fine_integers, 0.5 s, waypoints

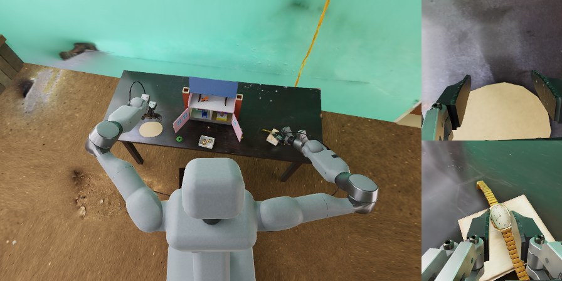R 554 -394 46, 65 40 -64, 52 -85 -1, 24. L 672 353 26, 32 -7 -94, -20 -98 1, 61. Camera -142 7 1274, 47 -1 -88, 0 -100 1
55377,-39416,4640,-25541,-7112,-11916,2352,67202,35282,2611,30420,-3076,5147,6128

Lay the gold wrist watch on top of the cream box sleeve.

54684,-40407,4229,-25536,-7169,-11915,1778,67202,35284,2620,30427,-3083,5132,6223
